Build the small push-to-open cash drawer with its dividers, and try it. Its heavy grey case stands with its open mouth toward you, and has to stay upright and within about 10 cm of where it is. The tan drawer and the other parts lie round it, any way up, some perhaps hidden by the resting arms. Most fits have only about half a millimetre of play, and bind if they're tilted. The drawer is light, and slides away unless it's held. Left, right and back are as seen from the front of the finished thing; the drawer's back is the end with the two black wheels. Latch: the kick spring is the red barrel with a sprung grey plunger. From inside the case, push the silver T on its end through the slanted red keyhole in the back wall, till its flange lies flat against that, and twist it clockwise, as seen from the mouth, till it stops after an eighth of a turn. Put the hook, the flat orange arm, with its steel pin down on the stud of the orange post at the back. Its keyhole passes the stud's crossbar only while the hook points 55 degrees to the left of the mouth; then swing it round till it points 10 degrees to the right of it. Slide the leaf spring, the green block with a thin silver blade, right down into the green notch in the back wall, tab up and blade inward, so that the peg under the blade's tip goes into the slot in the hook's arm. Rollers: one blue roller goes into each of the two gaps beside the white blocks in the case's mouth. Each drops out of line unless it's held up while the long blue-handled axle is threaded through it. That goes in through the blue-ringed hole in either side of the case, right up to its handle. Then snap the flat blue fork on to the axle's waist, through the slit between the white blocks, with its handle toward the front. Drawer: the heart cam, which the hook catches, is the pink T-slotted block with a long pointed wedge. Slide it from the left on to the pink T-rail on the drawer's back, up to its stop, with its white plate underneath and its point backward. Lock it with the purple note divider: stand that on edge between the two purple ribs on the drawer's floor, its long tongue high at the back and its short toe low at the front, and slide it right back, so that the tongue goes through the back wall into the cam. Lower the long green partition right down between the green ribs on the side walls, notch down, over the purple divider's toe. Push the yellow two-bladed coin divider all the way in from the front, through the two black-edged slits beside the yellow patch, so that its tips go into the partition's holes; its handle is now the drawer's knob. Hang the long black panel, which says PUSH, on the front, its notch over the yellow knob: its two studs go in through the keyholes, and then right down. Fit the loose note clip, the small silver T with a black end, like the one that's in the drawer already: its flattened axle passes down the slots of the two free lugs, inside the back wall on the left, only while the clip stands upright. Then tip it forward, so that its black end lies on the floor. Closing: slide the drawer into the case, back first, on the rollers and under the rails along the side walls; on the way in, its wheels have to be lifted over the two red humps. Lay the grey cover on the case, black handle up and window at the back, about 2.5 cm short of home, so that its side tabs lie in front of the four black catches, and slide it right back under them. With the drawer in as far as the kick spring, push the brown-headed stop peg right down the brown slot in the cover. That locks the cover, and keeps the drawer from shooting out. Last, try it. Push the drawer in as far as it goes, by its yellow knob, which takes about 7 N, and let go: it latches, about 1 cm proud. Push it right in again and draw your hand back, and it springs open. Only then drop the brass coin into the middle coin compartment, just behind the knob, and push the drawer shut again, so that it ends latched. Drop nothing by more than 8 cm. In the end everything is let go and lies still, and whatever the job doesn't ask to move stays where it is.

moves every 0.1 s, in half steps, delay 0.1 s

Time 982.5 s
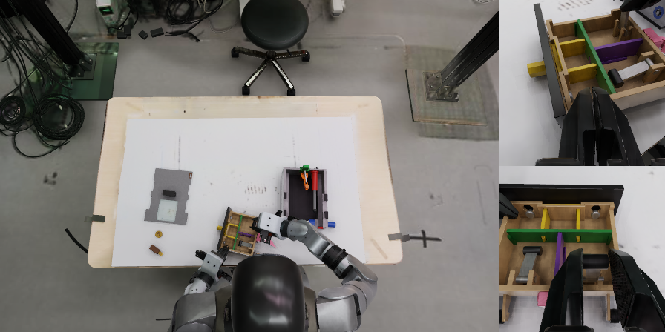C572 R504766292421557521524497597018e570723252 L488772278547542577586495450000e460721208

R492500498 L495518488492500502500
R492500498 L496516490492500502500
R492500498 L496516490492500502500
R494500496 L498516490492500502500
R494500496 L498516490492500502500
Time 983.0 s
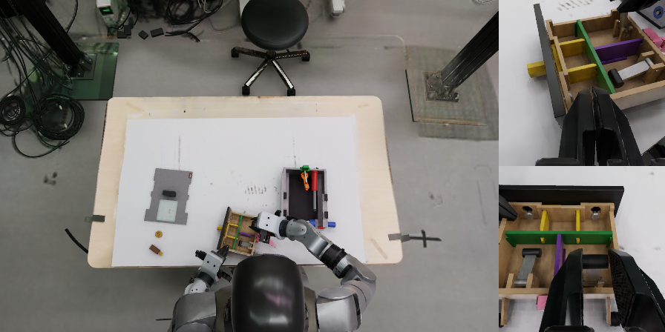C572 R503767293421557521524497597018e570723252 L488772278547542577586495450000e460721208

R496500496 L496516490492500502500
R496500496 L496516490492500502500
R496500496 L496516490492500502500
R496500496 L496516490492500502500
R496500496 L498516490492500502500
R496500496 L498516490492500502500
R496500496 L496516490492500502500
L496516490492500502500
L496516490492500502500
L496516490492500502500
R498500500 L498516490492500502500
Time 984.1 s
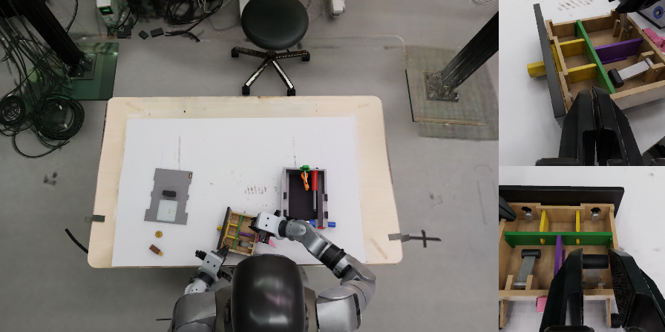C572 R503767293421557522524496597018e570723252 L488772278547542577586495450000e460721208

R496500498 L498516490492500502500
L496516490492500502500
L496516490492500502500
L496514490492500502500
L496516490492500502500
L496516490492500502500
L495518488490500502500
L498516490492500502500
L495516488492500502500
L495516488492500502500
L496516490492500502500
L496516490492500502500
L498516490492500502500
L498516490492500502500
R498500500498496502500 L496516490492500502500
R496500498 L496516490492500502500
